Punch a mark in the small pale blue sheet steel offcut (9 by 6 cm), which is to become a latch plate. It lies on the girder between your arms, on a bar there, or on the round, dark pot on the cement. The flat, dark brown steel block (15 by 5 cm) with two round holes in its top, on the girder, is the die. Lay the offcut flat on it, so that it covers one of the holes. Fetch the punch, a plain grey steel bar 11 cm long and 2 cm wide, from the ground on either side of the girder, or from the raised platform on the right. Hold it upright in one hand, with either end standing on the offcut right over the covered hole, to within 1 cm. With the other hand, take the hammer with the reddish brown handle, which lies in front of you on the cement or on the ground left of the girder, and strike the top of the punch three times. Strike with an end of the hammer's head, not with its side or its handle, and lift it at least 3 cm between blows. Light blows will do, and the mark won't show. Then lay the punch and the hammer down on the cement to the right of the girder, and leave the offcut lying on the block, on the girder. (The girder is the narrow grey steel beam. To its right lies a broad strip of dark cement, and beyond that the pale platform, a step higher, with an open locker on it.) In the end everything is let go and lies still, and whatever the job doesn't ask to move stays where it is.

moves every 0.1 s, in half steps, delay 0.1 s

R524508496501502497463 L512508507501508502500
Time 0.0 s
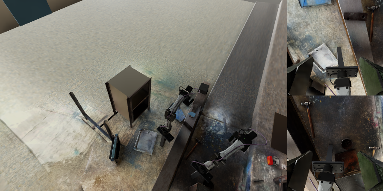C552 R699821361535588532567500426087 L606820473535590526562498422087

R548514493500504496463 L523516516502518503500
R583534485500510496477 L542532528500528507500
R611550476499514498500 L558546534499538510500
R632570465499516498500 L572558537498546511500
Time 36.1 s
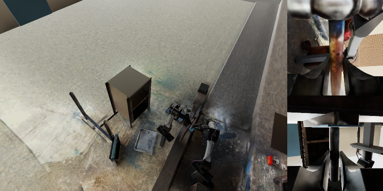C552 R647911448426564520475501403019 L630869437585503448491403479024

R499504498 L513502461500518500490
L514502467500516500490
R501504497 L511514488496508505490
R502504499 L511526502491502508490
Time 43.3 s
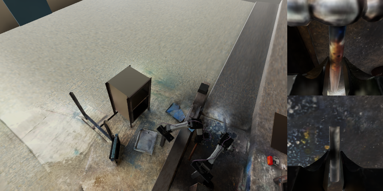C552 R732954386537581455434489426019 L662950406518598503581486443024

R556546506497504462490 L504612466502496518490
R551532527504502469490 L501594473497498514490
R554516543511502474490 L496574476494502509490
R553506552515500479490 L496564476489504505490
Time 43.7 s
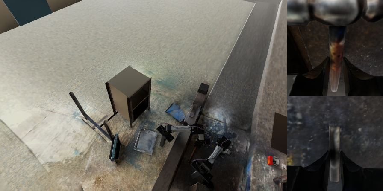C552 R733969380544574448431490428019 L663967405510599510584497446024

R547502551512500482490 L495554474487506501490
R540500548513500487490 L493550471487506501490
R537494545511498488490 L496544472486506500490
R532496541512498492490 L494540473486506500490
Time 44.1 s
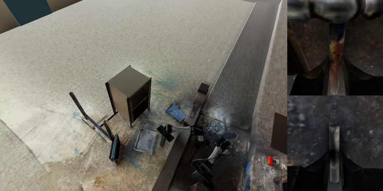C552 R736973381547572449431494428019 L663973405509599511584498447024

R525498539513500494490 L493532471486506500490
R521500536514500496490 L496526472486506500490
R517500534513500499490 L496520472486508500490
R515500533513500499490 L496516472486508500490
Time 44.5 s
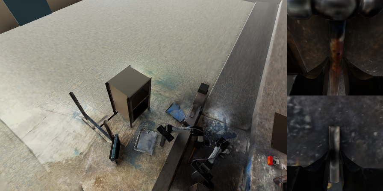C552 R737973382549570448431494428019 L663976405509599511585499447024

R515500533515500497490 L496514472484508498490
R513500532515500497490 L496514472486508500490
R513500532515500497490 L496514472486508500490
R513500532515500497490 L496514472486506497490
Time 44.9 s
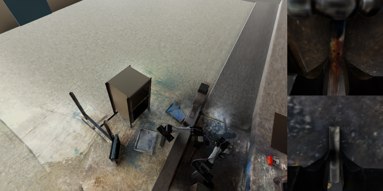C552 R737973382549570448431494428019 L663976405508599511585498447024

R513500532515500497490 L498510475487506499490
R513500532515500497490 L499504479489506498490
R513500532515500497490 L497502481490506499490
R513500532515500497490 L497502481490506499490
R513500532515500497532 L497502481490506499537
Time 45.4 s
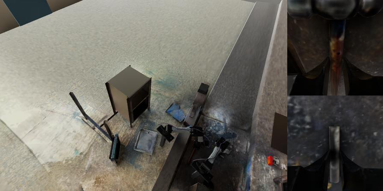C552 R737973382549570448431494428019 L662977405509599509585498447024

R513500532515500497532 L495502482490506499537
R512500533516500499528 L496502483493504500531
R510502534517500501500 L492504495
R508502531516500502500 L492504505
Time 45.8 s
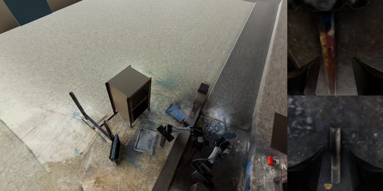C552 R738972382550569447431494428049 L663977401511599504583493445060

R508502531516500502500 L492504510
R507502529516500502500 L492504510
R506482527514500503500 L491484508
R505462523511500502500 L493464507
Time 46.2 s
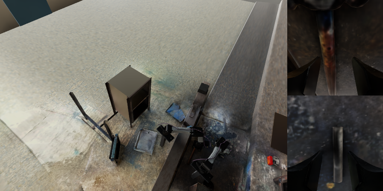C552 R739972383550570449431496428049 L663977401510599504583494445060

R504434521510500501500 L499434506
R504408521511500502500 L525400503
R510386522508500502500 L547380498500500488500
R527366528506500494500 L549382499500500488500
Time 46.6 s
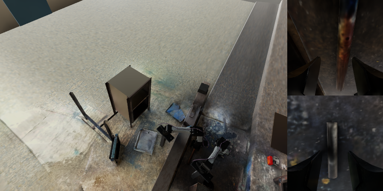C552 R734971382546574451431495428050 L658970402507600504583497444060

R538368530503500491500 L532406501
R533382522502500492500 L511432502
R520410509 L499456506
R509430499494500499500 L499466506
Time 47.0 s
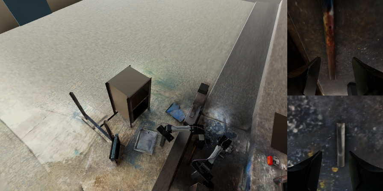C552 R738961386549574454431501428050 L662962401510599504583494444060

R508438497494500499500 L505468504
R512436500493500497500 L511466502
R512436500493500497500 L513466501
R512436500493500497500 L516470502
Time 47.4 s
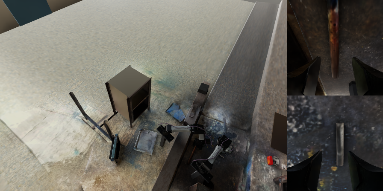C552 R737961386548575454431500428050 L661960401509600504583495444060

R513438501495500496500 L511480502
R517446504497500495500 L504494502
R516460502497500495500 L497502502
R509480499 L497504502
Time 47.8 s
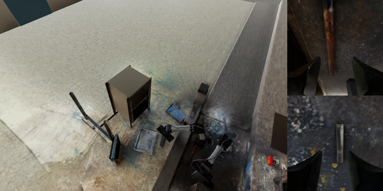C552 R739954387549574454431500428050 L663957401510599504583494444060

R501498494 L498504501
R500504496
R500504500
R501504502 L501504502
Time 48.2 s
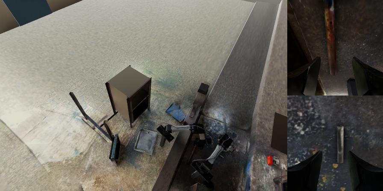C552 R739953386549573452431499428050 L662957401510599504583494444060

R501504502 L499504503
R501504502
R501504502
R501504502
R501504502
R501504502
R501504502
R501504502
R501504502
R500504500
R499506498
R497506499
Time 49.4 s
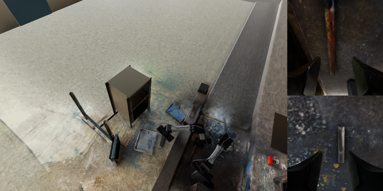C552 R740952386549573453431500428050 L663957401510599504583494444060

R497506499
R497506499
R497506499
R497506499
R499506498
R496506498
R496506498
R496506498
R496506498
R496506498
R498504497
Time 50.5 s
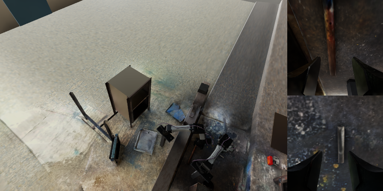C552 R739953386549573452431500428050 L663957401510599504583494444060

done
